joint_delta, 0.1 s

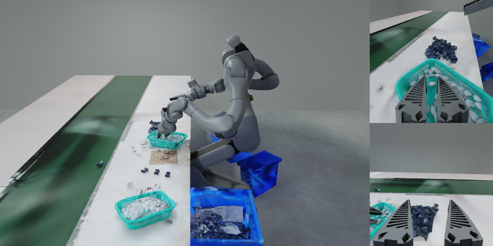R joints -142 3 8 -166 4 -24 7, 220 -249 181, 94 2 -35, 2 -100 0, 119. L joints 70 49 20 -137 -22 58 -38, 260 13 43, 27 -65 -71, -92 -38 0, 34. Base. Camera 85 1893 815, 2 -94 -34, -100 -2 0

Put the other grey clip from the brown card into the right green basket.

R500500500500500500500499 L513513459479485508490502 B500500500
